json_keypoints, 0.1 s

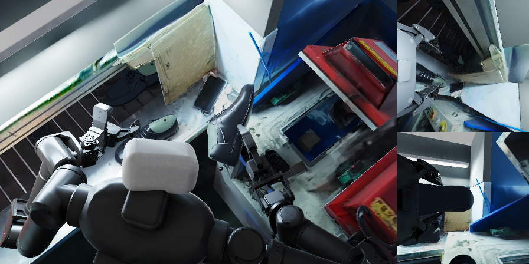R 379 -143 336, 77 64 -3, 0 -5 -100, 87. L 373 237 242, 80 -10 -59, -14 -99 -1, 92. Camera -113 -152 1530, 35 10 -93, 26 -96 0
{"right": {"points": [286.2, -219.2, 340.1, 378.9, -140.2, 389.1, 378.6, -145.7, 282.8]}, "left": {"points": [276.8, 249.3, 312.2, 365.4, 181.1, 241.1, 381.1, 292.4, 242.7]}}

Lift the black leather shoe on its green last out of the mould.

{"right": {"points": [276.0, -210.5, 342.3, 364.2, -130.0, 377.2, 366.0, -130.2, 311.8]}}
